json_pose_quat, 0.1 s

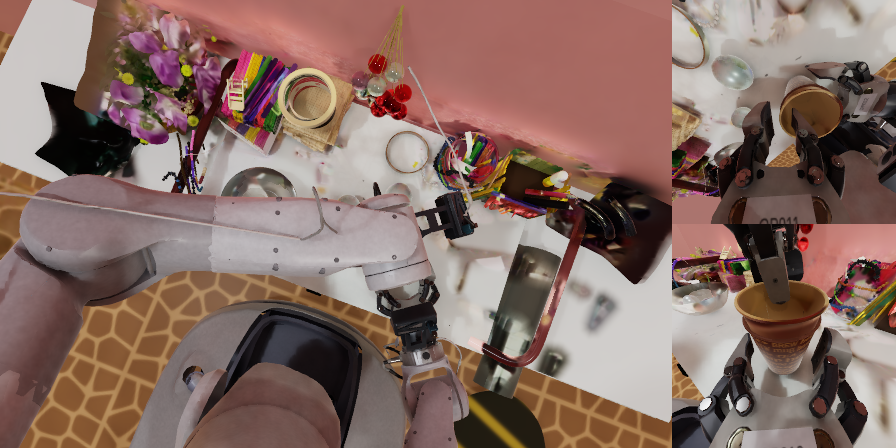R 372 -55 47, 80 60 -2, 60 -80 0, 83. L 397 -31 94, 12 -13 -98, -76 -64 -1, 24. Camera 313 41 855, 10 4 -99, 39 -92 0
{"right": {"position": [0.372, -0.055, 0.047], "rotation": [0.220, -0.680, -0.224, -0.663], "gripper": 0.083}, "left": {"position": [0.397, -0.031, 0.094], "rotation": [0.034, 0.903, -0.420, 0.080], "gripper": 0.024}}

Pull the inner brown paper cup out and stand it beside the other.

{"right": {"position": [0.375, -0.052, 0.045], "rotation": [0.223, -0.679, -0.227, -0.661], "gripper": 0.070}, "left": {"position": [0.398, -0.032, 0.103], "rotation": [0.034, 0.904, -0.420, 0.080], "gripper": 0.025}}
